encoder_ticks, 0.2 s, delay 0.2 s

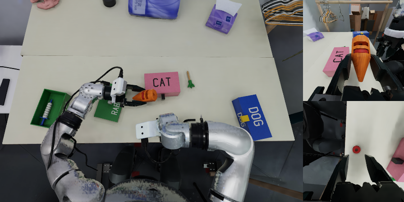R joints -96 -30 84 -19 46 71 45, 218 -8 71, -1 2 -100, 95 32 -1, 38. L joints -41 55 -38 20 -54 -4 -69, 314 77 137, 14 -97 -19, -99 -15 3, 40. Camera 146 34 691, 27 2 -96, 19 -98 3
956,1708,3003,1831,2566,2861,2563,38,1577,2672,1620,2274,1434,1999,1265,40

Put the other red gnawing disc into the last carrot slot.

969,1741,3032,1856,2552,2878,2544,38,1577,2672,1620,2274,1434,1999,1265,0
